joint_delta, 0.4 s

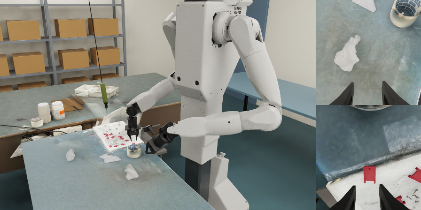R joints 35 -13 -13 101 60 -26 68, 183 -394 42, -4 2 -100, 77 -63 -4, 29. L joints 10 33 -56 -100 -1 29 37, 360 -59 160, 6 -66 -75, -100 -9 -1, 34. Torso joints -65. Base. Head -55 55. Camera 1243 872 882, -67 -66 -34, -70 71 0

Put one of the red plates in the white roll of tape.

R493500507482499513488501 L500500500500500500500501 B500500500
